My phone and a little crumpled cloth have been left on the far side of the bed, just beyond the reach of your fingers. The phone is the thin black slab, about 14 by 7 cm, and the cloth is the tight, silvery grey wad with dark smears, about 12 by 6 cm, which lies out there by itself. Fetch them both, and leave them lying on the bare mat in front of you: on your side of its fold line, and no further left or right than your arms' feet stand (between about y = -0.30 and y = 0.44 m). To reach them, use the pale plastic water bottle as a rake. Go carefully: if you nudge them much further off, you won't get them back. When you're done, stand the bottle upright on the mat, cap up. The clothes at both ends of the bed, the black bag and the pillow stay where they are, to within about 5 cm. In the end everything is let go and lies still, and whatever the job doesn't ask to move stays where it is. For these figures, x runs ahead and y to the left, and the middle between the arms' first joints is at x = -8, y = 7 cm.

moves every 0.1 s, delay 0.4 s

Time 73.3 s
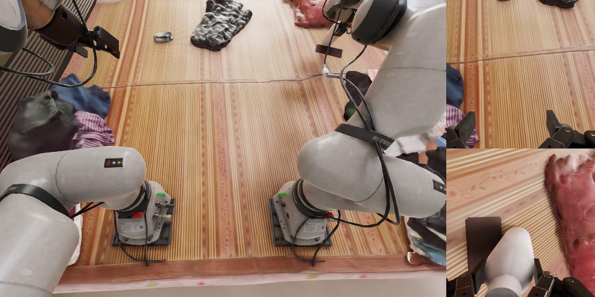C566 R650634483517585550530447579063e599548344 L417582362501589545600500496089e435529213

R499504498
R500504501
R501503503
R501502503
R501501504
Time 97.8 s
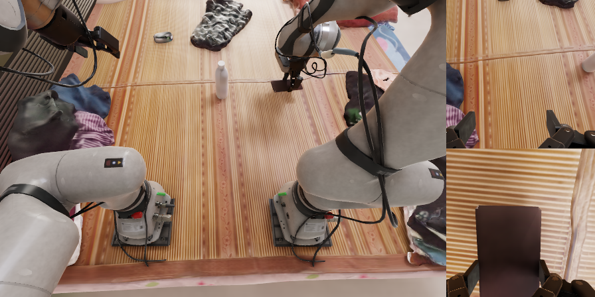C566 R579660408498600498485502599075e577516321 L417582362501589545600500496089e435529213

R483512497505503499490
R492514505505503499490
R497515512505503500490e503510515
R500516516504503500490e503512518
R500517517504504500490
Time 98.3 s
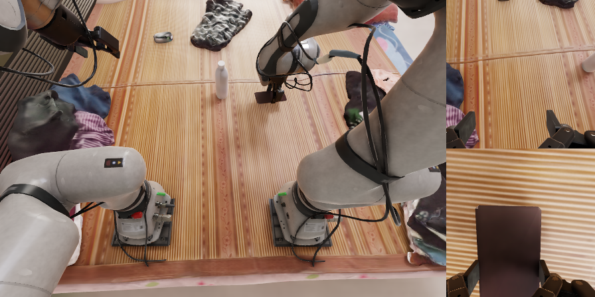C566 R560664394500600498485502599075e571513317 L417582362501589545600500496089e435529213

R501517518504504500490
R500516520504503500490
R501515521504503500490
R501509522504503500490
R502504523504503500490
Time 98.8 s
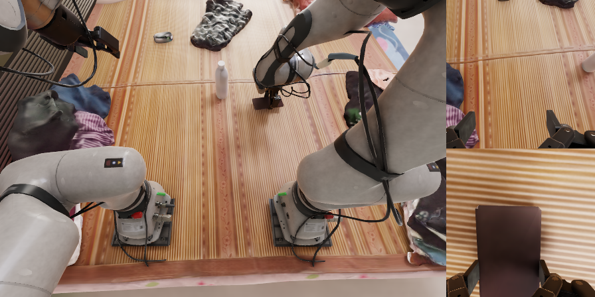C566 R559670391500600499485501599075e570515319 L417582362501589545600500496089e435529213

R502500523504503500490
R502500523504503500490
R502500522504503500490
R502500522504503500490
R503500518504503500490
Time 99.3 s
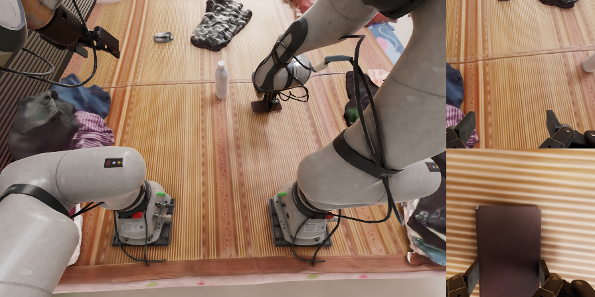C566 R558675391500600498485502599075e570517323 L417582362501589545600500496089e435529213

R503500512502502500490
R502500506
R501499502
hold
R500499498
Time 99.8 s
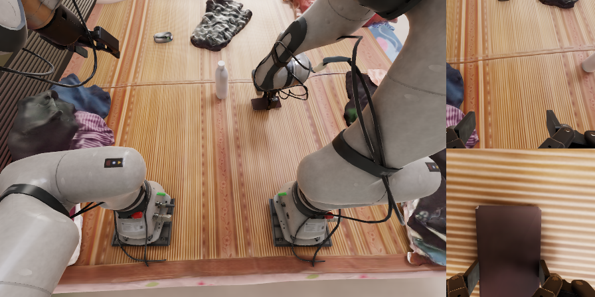C566 R558675395500600501487499599075e570518325 L417582362501589545600500496089e435529213

R500499498
R500499498
R500499498
R500499498
R500499498
R500499498
R500499498
R500499498500500500516
R500499498500500500516
R500499498500500500516
R500499498500500500508
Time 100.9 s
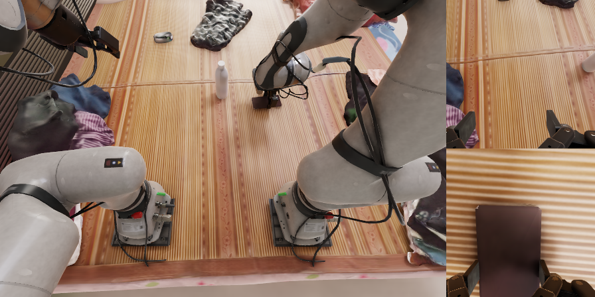C566 R559676397500600502488498599075e570519325 L417582362501589545600500496089e435529213

R500499498
R500499498
R500499498
R499499498
hold
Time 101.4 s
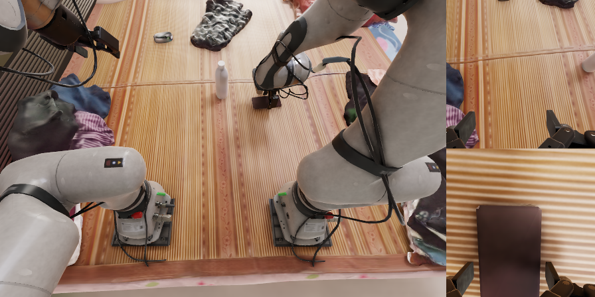C566 R559676397500600502488498599089e570519325 L417582362501589545600500496089e435529213

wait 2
R499489500 L508503504499503501500
R499480500 L516507509498505501500
R500460499 L532514518495511503500
R500443497 L545519527494516504500
R507430491500508501500 L557523535492520505500
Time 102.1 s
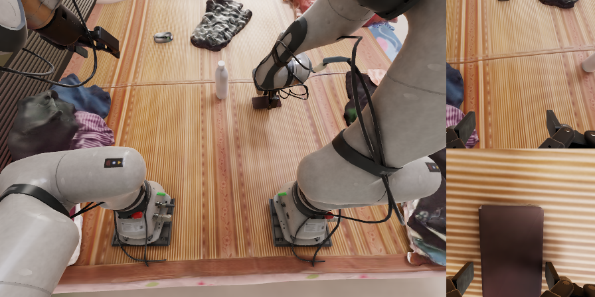C566 R559675396500600502488498599089e570518324 L417582362501589545600500496089e434529214

R513423486500514502500 L563526541490522504500
R519427478501520503500 L566528544489523505500
R523433474501524503500 L567529546489523505500
R524439472501527504500 L568530547489523505500
R525442472501528504500 L569530547489523504500
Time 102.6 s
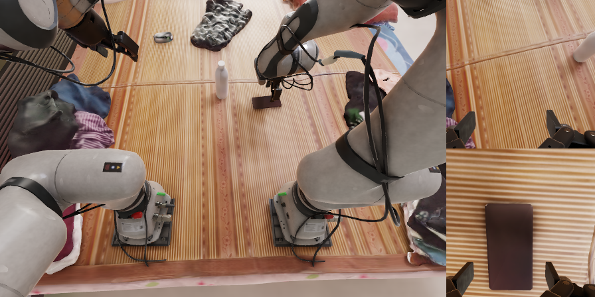C566 R560660397501600503491497600089e571511314 L430587367503592540598505481089e430521221

R525443473502528504500 L569530547489523504500
R524443475502528504500 L569530547489524504500
R523442475503529505500 L569530547489524504500
R522442476503529505500 L568530546489524505500
R522442477503528505500 L567531545489523505500
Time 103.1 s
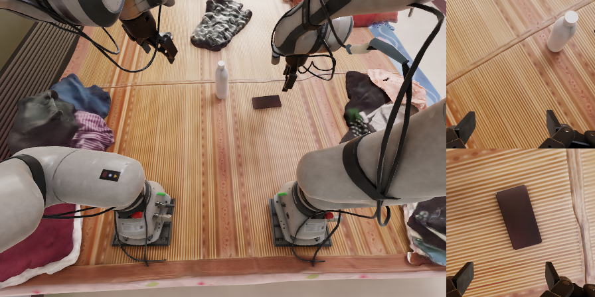C566 R570635390500600505521495598089e572502289 L453597380505596526588508453089e427506248

R522443478503528505500 L565531544489523506500
R519447480503526505500 L559529541489521506500
R517451482503524505500 L554527539490519506500
R513459486502520505500 L545523534492516506500
R510466490502516505500 L538519530494513505500
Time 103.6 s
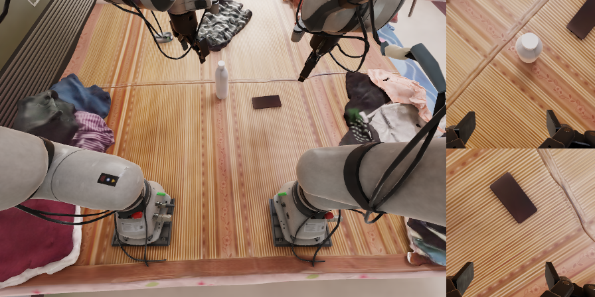C566 R581615381500600508555493583089e572501267 L478608394506599513570505429089e433502280

R506474495501512505500 L529513523495510504500
R503480499501509504500 L521509517496508503500
R499486502501506504500 L512504511497506503500
R497490505500503504500 L505500506499504503500
R496493506500501504500 L501498503499503503500
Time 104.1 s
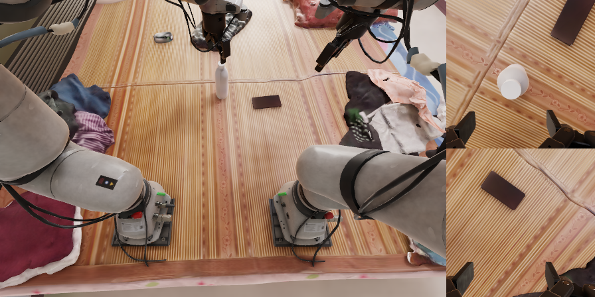C566 R588599374501599511575492565089e569504252 L497618406503600503555501416089e441508304

R496494507500501504500 L500497500499502502500
R496494507500501503500 L499498500499502502500
R497494507500501503500 L499499499499502502500
R498495507
R499497506
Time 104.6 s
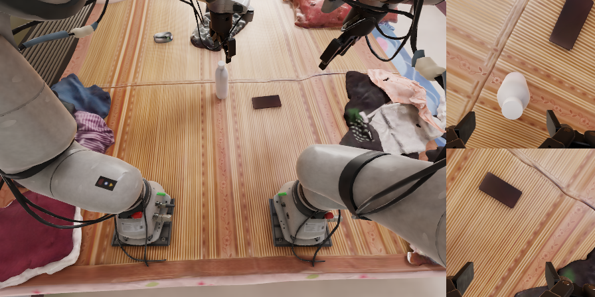C566 R589596372501599512579492561089e568505249 L501620409502600500551499414089e444511311

R499499504
R500502503
R500502502
R500502501
hold
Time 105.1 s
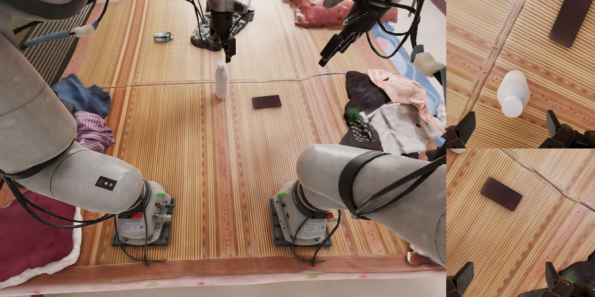C566 R589594373499599512580494559089e568505249 L501619409500600499550500413089e444512311

hold
hold
hold
L498509500
L497519499
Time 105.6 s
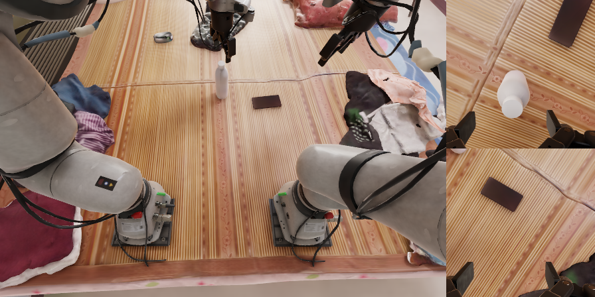C566 R588595374498599511580495559089e568504251 L501619409500600499550499413089e444512312

L496531499
L496538500
L497539501
L497529501
L497524502503499499500
L497519502503499499500
L496517502503499499500
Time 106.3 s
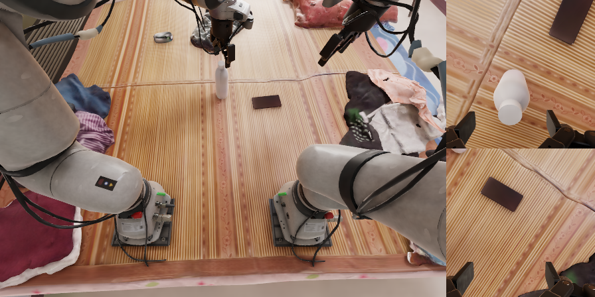C566 R589595374498599511580495560089e568504251 L501626408499600497549498413089e445513314

L496516501503499499500
L496514501503498499500
L496511501503498499500
L497510501503498499500
L497510501503498499500
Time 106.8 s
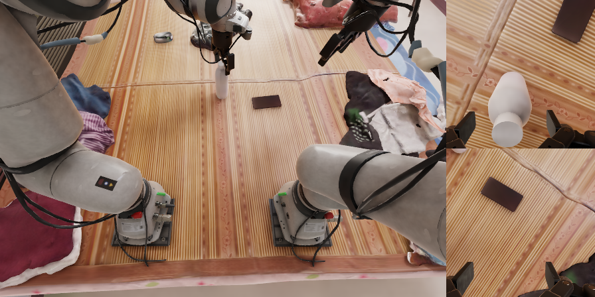C566 R588595374498599511580495560089e568504251 L501635408499600497548498412089e446516317

L497511501503498499500
L497511501503498499500
L497509501503498499500
L497506501503498499500
L496504501503498499500
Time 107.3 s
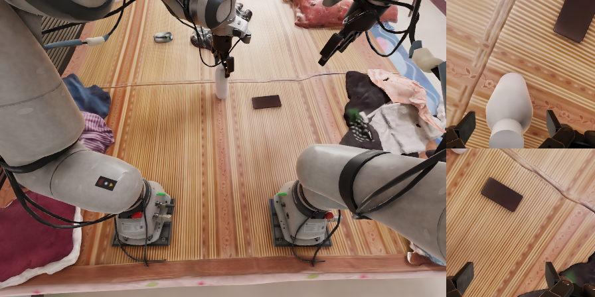C566 R588595374498599512580494560089e568504251 L501638408499600497548498412089e446517319

L496503501503498499500
L496503501503498500500
L496502500
L497500499
L499498498
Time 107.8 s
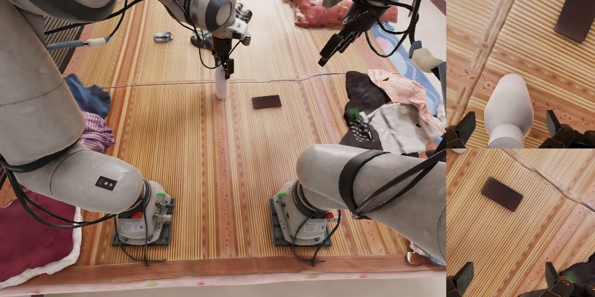C566 R588595374498599511580494560089e568504251 L501640409500600498548498412089e446517319

L500497498
L500496498
L500497498
L499498499
hold
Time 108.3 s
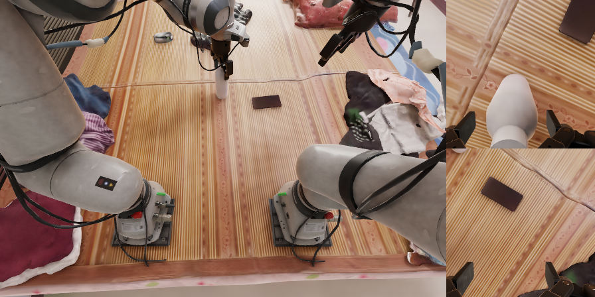C566 R588595374498599511580494560089e568504250 L500641409500600499549500413089e446517319

hold
hold
hold
hold
L500500500500500500460
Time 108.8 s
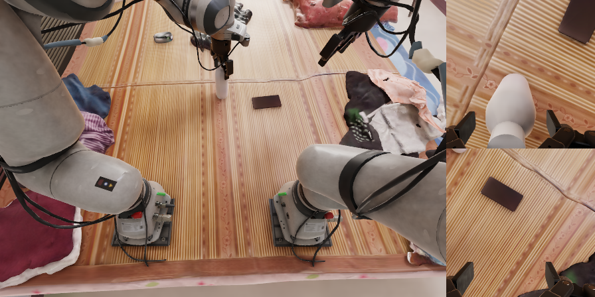C566 R588595374498599511580494560089e568504250 L500640409500600500550500413089e446516318

L500500500500500500460
L500500500500500500460
L500500500500500500460
L501501500500500500460
L501501500500500500460
L501501500500500500460
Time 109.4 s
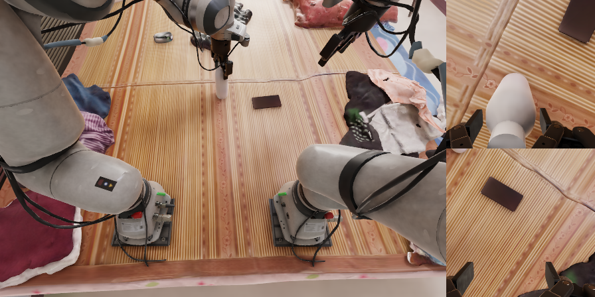C566 R588595374498599511580494560089e568504250 L500640409499600500550500413069e446516318

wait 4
L501491500
L501481499
L500464499501501500490
L500447499
L490436508503502501490
L481432518505504501490
L467446534507505502490
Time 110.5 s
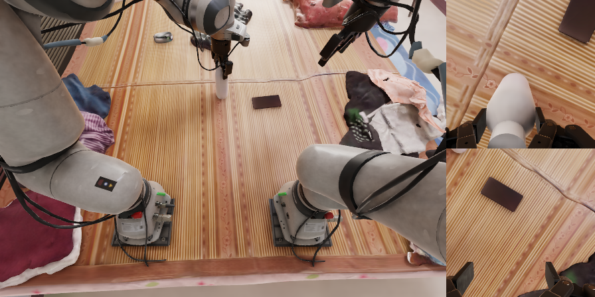C566 R588595374498599512580494560089e568504250 L500640409499600500549501413064e446516317

L453463547508506503490
L445478555507506503490
L445487560507507503490
L449490564509507502490
L453491568510508502490
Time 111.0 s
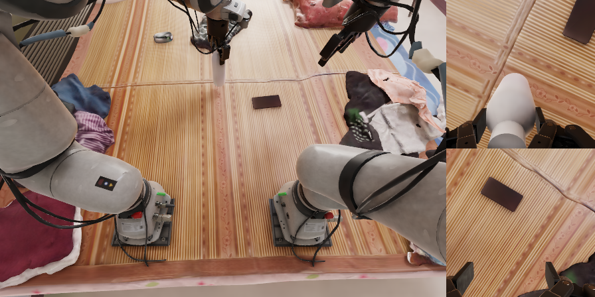C566 R588595374498599512580494560089e568504250 L495623414498600508548508412064e443512312

L454492569510508502490
L454491570510508502490
L453491571510508502490
L452491571510508503490
L451492572510508503490
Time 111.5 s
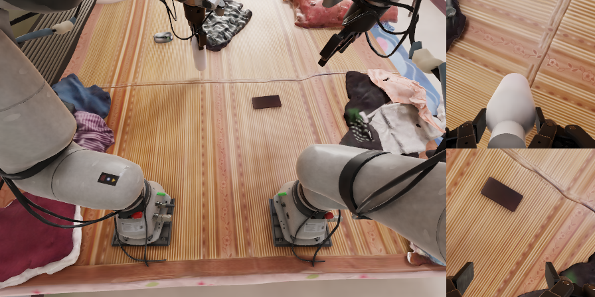C566 R588595374498599512580494560089e568504250 L473619433494598518542519411064e439513315

L450493572511508503490
L449495573512508503490
L448497573512508503490
L447499572512508504490
L447500573513508504490
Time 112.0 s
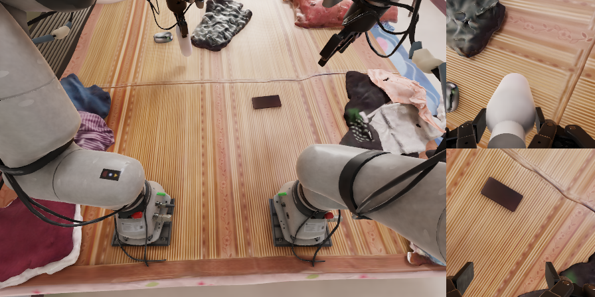C566 R588595374498599512580494560089e568504250 L454618454492595530534531411064e435518324

L446501573513509504490
L445502573514509504490
L444503573514509504490
L445504573515509504490
L449503569514508503490
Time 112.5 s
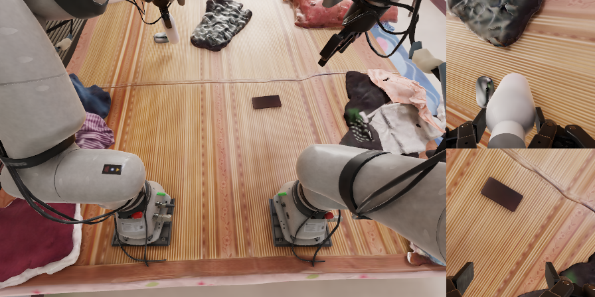C566 R588595374498599512580494560089e568504250 L434620475491590543526544414064e430528334

L453502565514508503490
L460500558513506502490
L465497552512506501490
L472495543510504500490
L477492536509503500490
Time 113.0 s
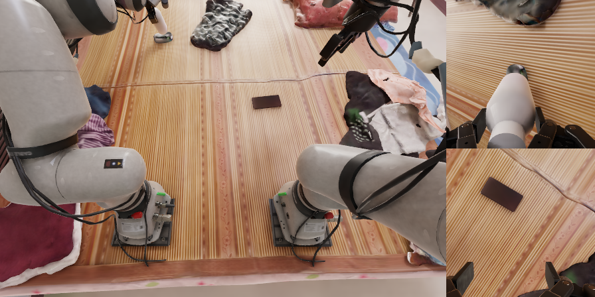C566 R588595374498599512580494560089e568504250 L416624494490583555516556418064e423541344

L483490527507502499490
L488489520505502499490
L491488515504501499490
L492489512503501499490
L492490510503501499490
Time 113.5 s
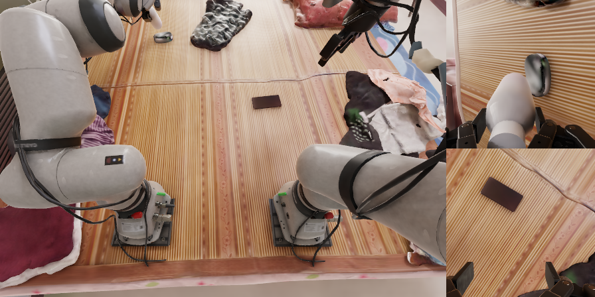C566 R588595374498599512580494560089e568504250 L405627507491577563509563423064e417557351

L492491508502501499490
L492492507
L494493505
L497494503
L500496502
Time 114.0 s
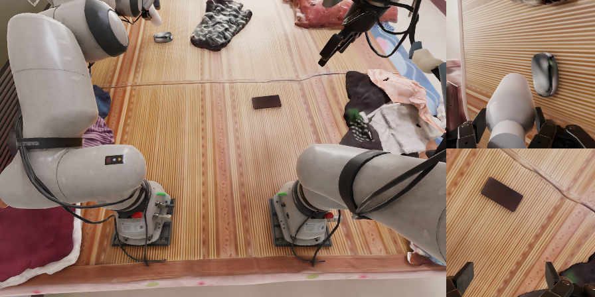C566 R588595374498599512580494560089e568504250 L404627510491575565508566425064e417561352

L502498500
L503500499
L502501499
hold
hold
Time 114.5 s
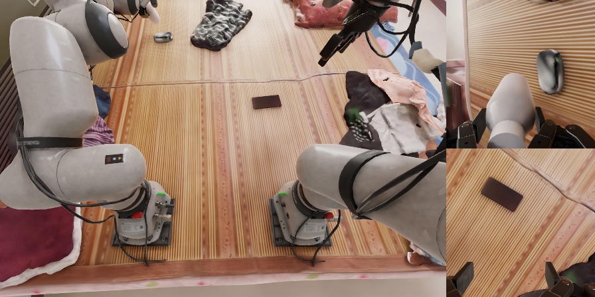C566 R588595374498599512580494560089e568504250 L402624512492574566508567426064e416563352

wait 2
L502505501503500500490
L503510503506500500490
L505519507512500501490
L506526510516500502490
L506531510519500502490
L507532510519500502490
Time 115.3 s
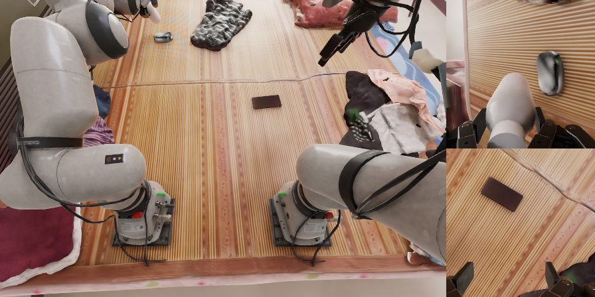C566 R588595374498599512580494560089e568504250 L402625512493574567508567426063e416564353

L506529508516500502490
L505524508514500502490
L502518507510500501490
L501513507508500501490
L499511506506499500490
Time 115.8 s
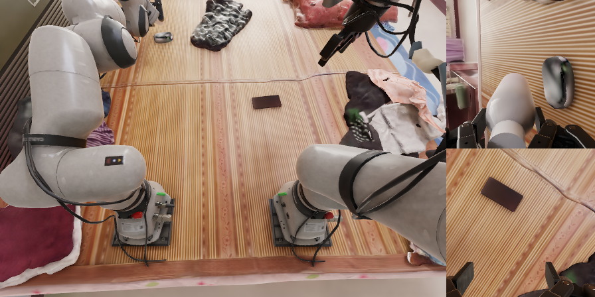C566 R588595374498599512580494560089e568504250 L405636516493561579506579439063e417572354

L499511506506499500490
L499509505505499500490
L500507505505500500490
L500502503505500500490
L500500500504500500490
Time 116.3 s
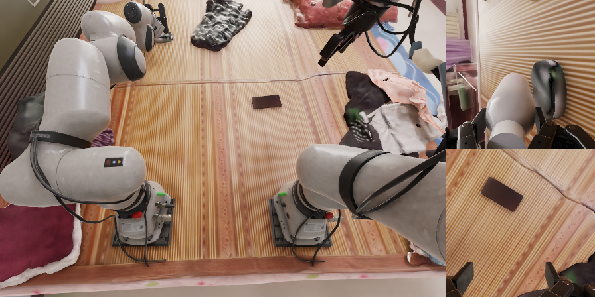C566 R588595374498599512580494560089e568504250 L406646516493557582505582444063e418583355

L501497497502500500490
L501495494500500500490
L502492485496500499490
L503489477492500499490
L505484466486500499490
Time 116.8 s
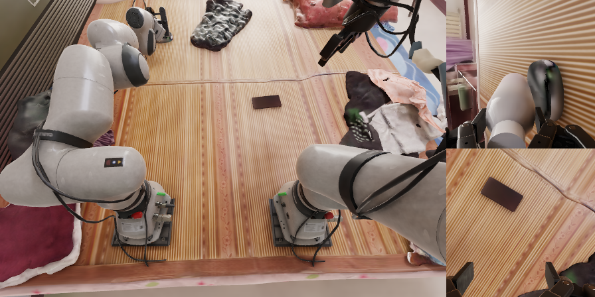C566 R588595374498599512580494560089e568504250 L406649517492555583505583445063e418587355

L505482458482500498490
L504485461484500498490
L505486458484500498490
L505490458484501499490
L505494459485501499490
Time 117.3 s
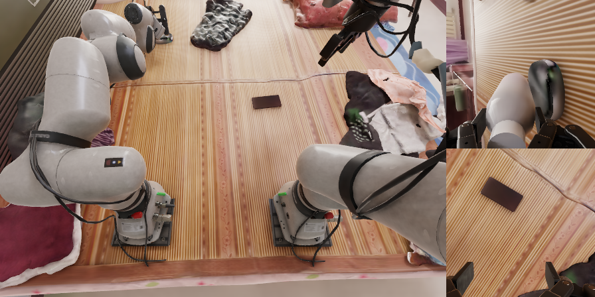C566 R588595374498599512580494560089e568504250 L407647514493560580505580440063e418579355

L504494464487501500490
L503495468489501500490
L502495471490502501490
L501496473491502501490
L500495475492501501490
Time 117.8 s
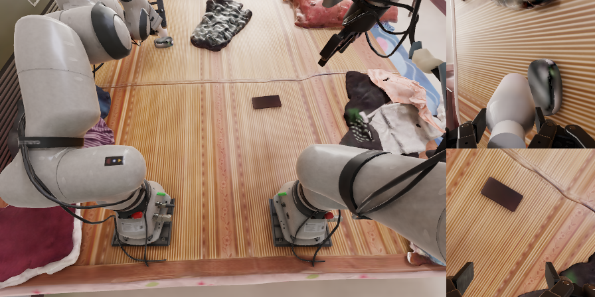C566 R588595374498599512580494560089e568504250 L408643506494573568508568428063e417562352

L500495478494501501490
L500495478494501500490
L500495478493501500490
L499496480494501500490
L499495483496501501490
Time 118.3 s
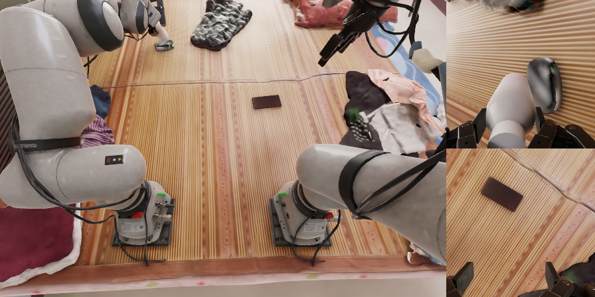C566 R588595374498599512580494560089e568504250 L409642500495579561508561421063e417556350

L499496485
L499497486
L499497487
L499497487
L499498488
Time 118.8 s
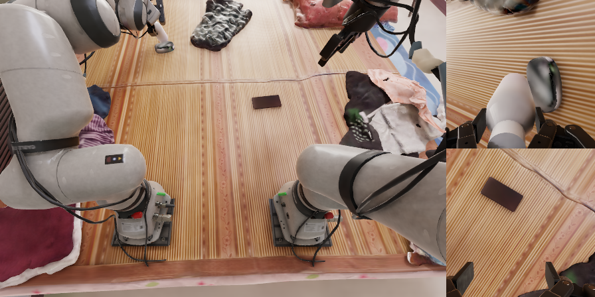C566 R588595374498599512580494560089e568504250 L410641498495582557508558419063e416553349

L499500489
L499503492
L500504495
L501504499
L501503501
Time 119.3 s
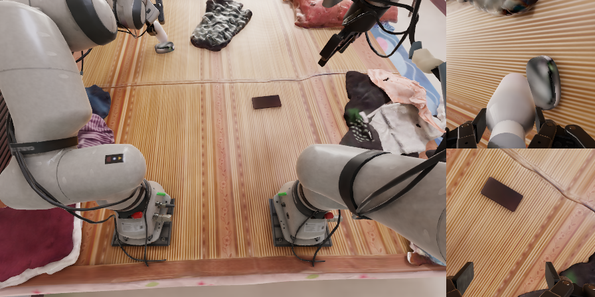C566 R588595374498599512580494560089e568504250 L410639496495582557507557418063e416551348

L500501503
L500500504
L500500504
L500500504
L500500504
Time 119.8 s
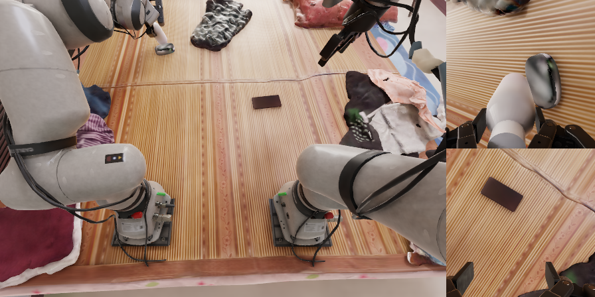C566 R588595374498599512580494560089e568504250 L410640494495583555506556417063e416549347

L500500504
L500500504
L500500504
L503499502498500500490
L506498500496500500490
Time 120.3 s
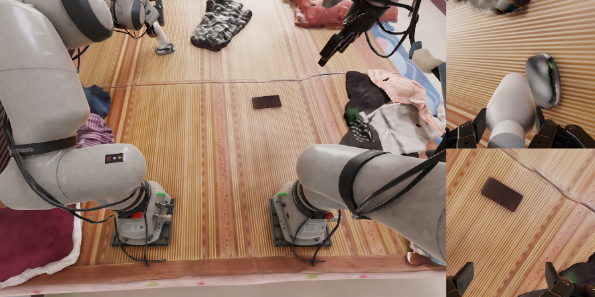C566 R588595374498599512580494560089e568504250 L410640494495583555507556417063e416549347

L507497492492501500490
L508496486489501500490
L508496476488501500490
L508494469488501499490
L509494460491502499490
L510496452494502499490
L510499445495502499490
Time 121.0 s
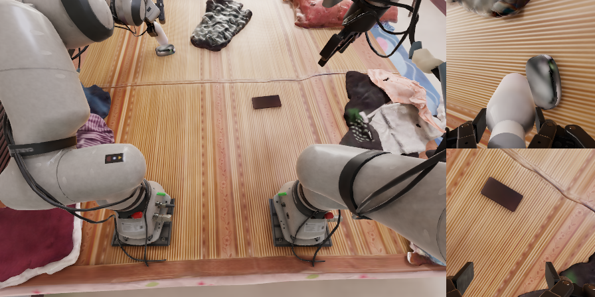C566 R588595374498599512580494560089e568504250 L411640492495586550507550414063e416548347

L509499444497502499490
L507498451
L506497455
L505497460
L505497465
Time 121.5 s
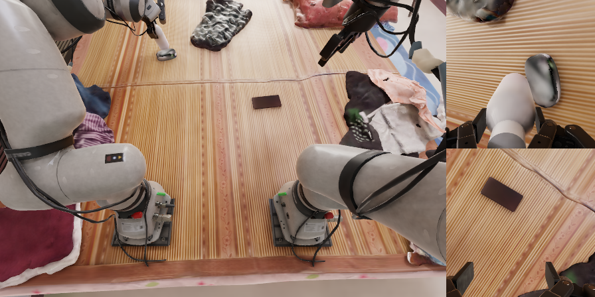C566 R588595374498599512580494560089e568504250 L414639483496590544506544410063e417541343

L504497469
L503496473
L502496475
L501496477
L501496477
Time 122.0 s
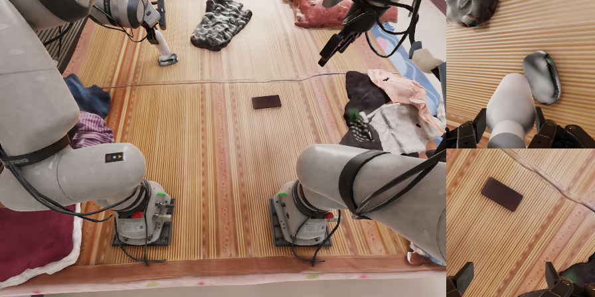C566 R588595374498599512580494560089e568504250 L416639472496590543505543410063e417533338

L501496479
L500497482
L499496485
L499497488
L499497489
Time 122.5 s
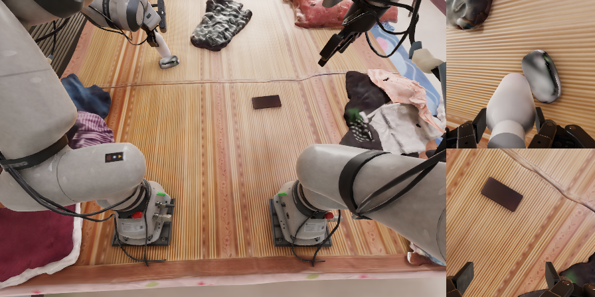C566 R588595374498599512580494560089e568504250 L417639468497590542505543410063e418529335

L499497490
L498497490
L498496491
L499497493
L500498496
